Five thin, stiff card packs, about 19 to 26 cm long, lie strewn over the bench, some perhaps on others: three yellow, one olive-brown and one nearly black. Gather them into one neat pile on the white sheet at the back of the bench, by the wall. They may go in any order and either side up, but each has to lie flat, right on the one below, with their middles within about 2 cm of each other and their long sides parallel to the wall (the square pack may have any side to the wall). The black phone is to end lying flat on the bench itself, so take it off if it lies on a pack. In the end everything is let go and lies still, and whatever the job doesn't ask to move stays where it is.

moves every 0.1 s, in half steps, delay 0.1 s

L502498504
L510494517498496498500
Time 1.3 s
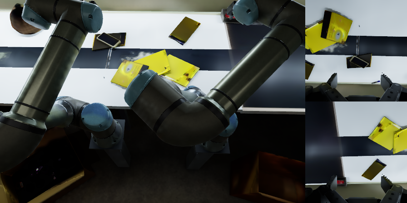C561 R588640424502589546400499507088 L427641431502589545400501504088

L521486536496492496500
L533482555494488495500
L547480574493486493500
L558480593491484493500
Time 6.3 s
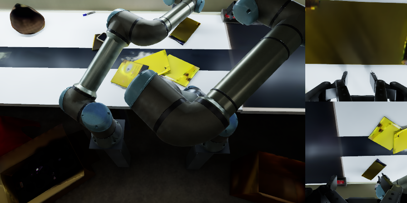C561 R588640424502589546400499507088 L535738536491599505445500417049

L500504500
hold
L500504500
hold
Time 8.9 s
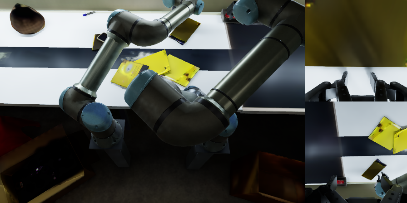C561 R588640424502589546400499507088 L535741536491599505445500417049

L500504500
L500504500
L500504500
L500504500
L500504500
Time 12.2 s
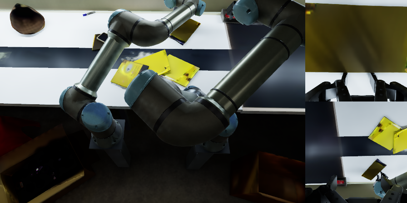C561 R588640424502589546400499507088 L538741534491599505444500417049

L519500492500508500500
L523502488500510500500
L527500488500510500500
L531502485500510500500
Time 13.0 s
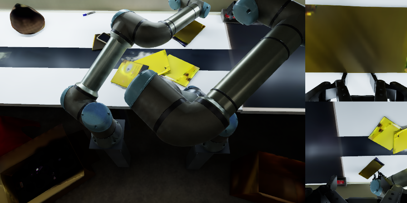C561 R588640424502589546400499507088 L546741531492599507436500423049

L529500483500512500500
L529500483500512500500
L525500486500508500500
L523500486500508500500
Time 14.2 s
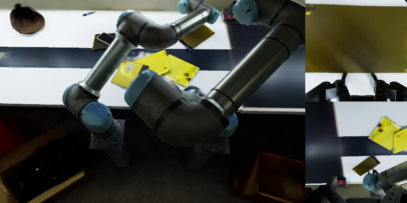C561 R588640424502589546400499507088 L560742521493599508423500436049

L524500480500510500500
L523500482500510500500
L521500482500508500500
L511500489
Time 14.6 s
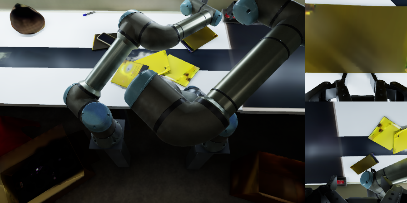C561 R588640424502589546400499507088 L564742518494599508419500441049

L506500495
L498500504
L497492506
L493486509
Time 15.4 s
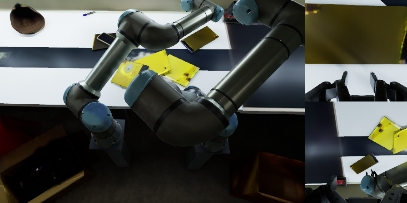C561 R588640424502589546400499507088 L564734519494599508419500442049

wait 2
L498500498
L499502490500502498500
L500502478501504494500
L501502464501504488500
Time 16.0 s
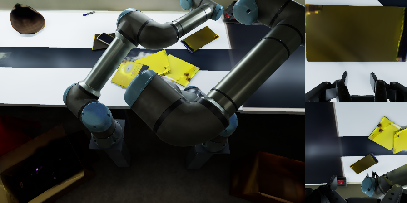C561 R588640424502589546400499507088 L563733519495600508418501442049

L496502450503506486500
L488504437503506484500
L481504425503508484500
L475504418502506482500
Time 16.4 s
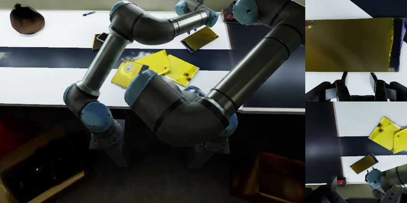C561 R588640424502589546400499507088 L561734507506599510417511446049

L466504415503508484500
L463504417503506484500
L465502423501506488500
L471502438501504490500
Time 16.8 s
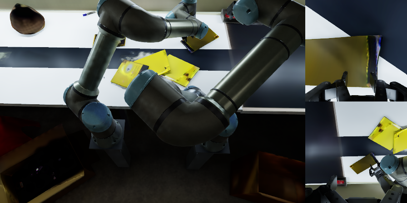C561 R588640424502589546400499507088 L555735494515598511416519449049

L480500460501504494500
L490500483
L499500494
hold
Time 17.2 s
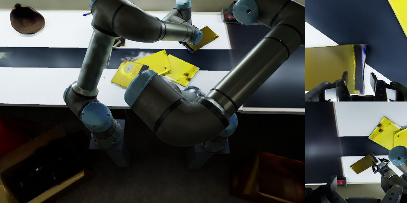C561 R588640424502589546400499507088 L552735487519597511416522451049

hold
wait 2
R502500504
R509500515498496500500
R521500532494492503500
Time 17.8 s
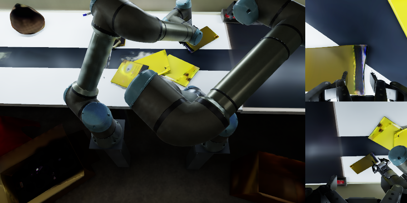C561 R588640424502589546400499507088 L552735487519597511416522451049

R532500549490488503500
R542506569486486503500
R550518586484484503500
R555532606484480503500
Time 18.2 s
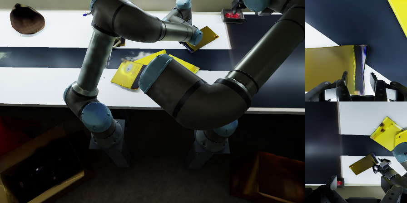C561 R594641434498591541400498499088 L552735487519597511416522451049

R557548622482478506500
R554566636480474506500
R549590646478474504500
R539614653478472504500
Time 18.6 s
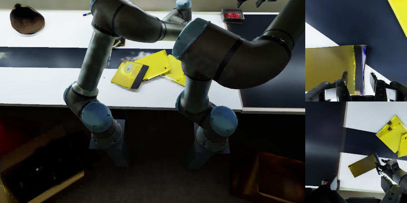C561 R606652460489596527402493483088 L552735487519597511416522451049

R528636658478472504500
R515656655478470504500
R501672646478470504500
R490684635478472504500
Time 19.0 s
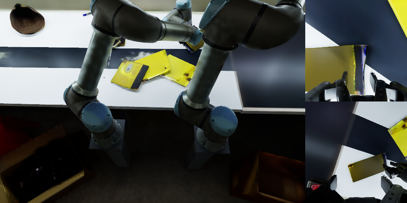C561 R610679489483598511407487467088 L552735487519597511416522451049

R478688620480474504500
R469688603482474502500
R463678584484476501500
R462660566486480501500
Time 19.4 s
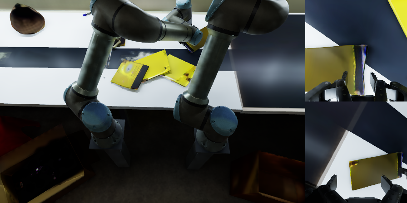C561 R606709507481598497413482455088 L552735487519597511416522451049

R466634547488484501500
R473602532490488501500
R483564517494492501500
R491530507
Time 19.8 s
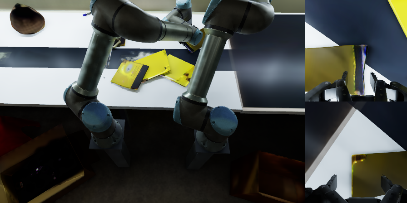C561 R600733516481597488418477448088 L552735487519597511416522451049

R496508502
R498504500
hold
hold
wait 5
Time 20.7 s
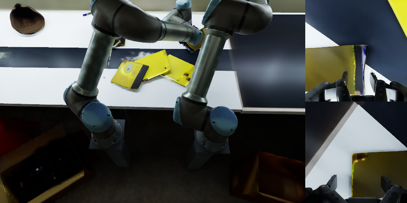C561 R599734516481597488418477448088 L552735487519597511416522451049

R498500500500500500461 L500500502
R496500500500500500461
R494502501500500500462 L502500502
R494502501500500500478 L502500502
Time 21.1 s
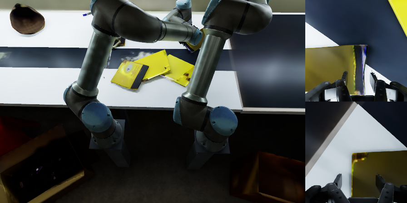C561 R599734516481597488418477447055 L552735487519597511416522451049

R494502501500500500493 L502500504
R494502501 L502502502
R494502501 L502502502
R496502500 L502502502
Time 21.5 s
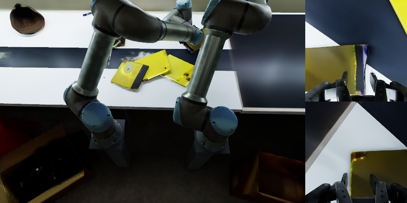C561 R598735516481597488418477447048 L553735488519597511416522451049

R496502500
R498504500
R498504500 L502502502
R500506500 L502504502
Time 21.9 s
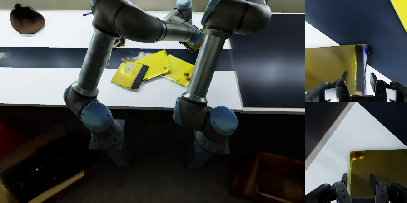C561 R597735516481597488418477447048 L553736488519597511416522451049

R500506500 L500504500
R500506500 L500502500
R500504500 L500504500
R500504500
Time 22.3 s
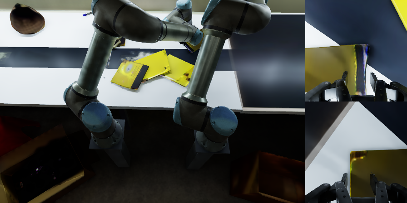C561 R597736516481597488418477447048 L553736488519597511416522451049

R500506500 L500504500
R500506500
R500506500 L500504500
R500506500 L500506500
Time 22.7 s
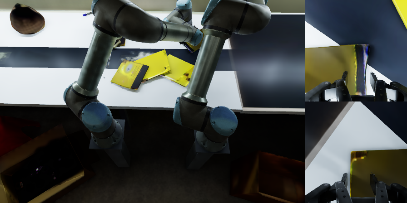C561 R597737516481597488418477447048 L553737488519597511416522451049

R500506500 L500506500
R500506500 L500504500
L500504498
R500502500 L500504498
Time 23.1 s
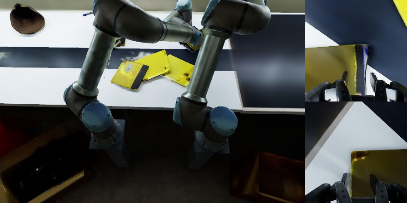C561 R597738516481597488418477447048 L553737488519597511416522451049

R500504500 L500504498
R500506500 L500504500
R500506500 L500504500
R500504500 L500504500
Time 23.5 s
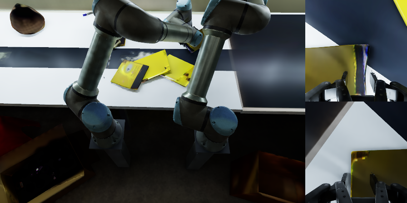C561 R597739516481597488418477447048 L553738488519597511416522451049

R500504500 L500504500
R500504500
R500504500
L498502500
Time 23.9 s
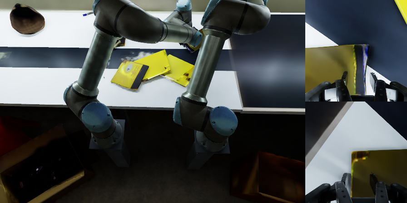C561 R597740516481597488418477447048 L553739488519597511416522451049

R500502500 L498504500
R500502500
R500502500 L500504500
R500502500
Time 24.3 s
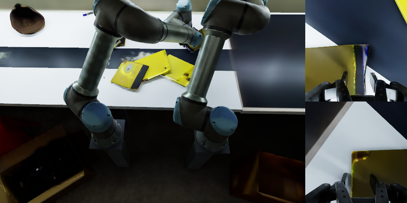C561 R597740516481597488418477447048 L553739488519597511416522451049

R500502500
R500504500 L500502500
R500504500
R500504500 L500504500
hold
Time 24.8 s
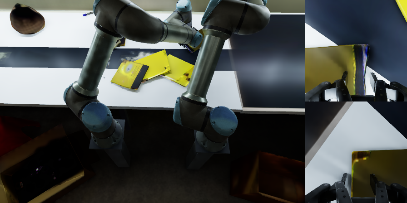C561 R597741516481597488418477447048 L553740488519597511416522451049

R500502500
R500502500
R500504500
hold
R500504500
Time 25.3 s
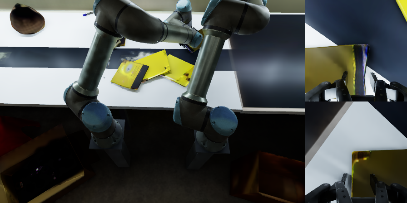C561 R597741516481597488418477447048 L553740488519597511416522451049

hold
R500500500
hold
R500498500
R500496500
R500494500
R500496502
R502496502
